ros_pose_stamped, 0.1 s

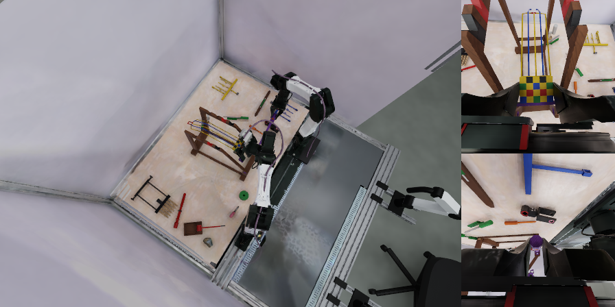R 216 -333 107, -9 30 -95, -99 -8 7, 24. L 279 -25 229, 90 0 -43, 0 -100 0, 72. Camera 128 300 1298, 15 -24 -96, -84 -54 1
right_pose: {position: {x: 0.2161, y: -0.3329, z: 0.1069}, orientation: {x: -0.722, y: 0.674, z: 0.137, w: 0.080}}
right_gripper: {position: 0.0239}
left_pose: {position: {x: 0.2792, y: -0.0251, z: 0.2287}, orientation: {x: -0.845, y: 0.000, z: -0.534, w: 0.001}}
left_gripper: {position: 0.0722}

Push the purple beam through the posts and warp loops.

right_gripper: {position: 0.0000}
left_pose: {position: {x: 0.2629, y: -0.0183, z: 0.2153}, orientation: {x: -0.842, y: -0.026, z: -0.539, w: -0.001}}
left_gripper: {position: 0.0311}
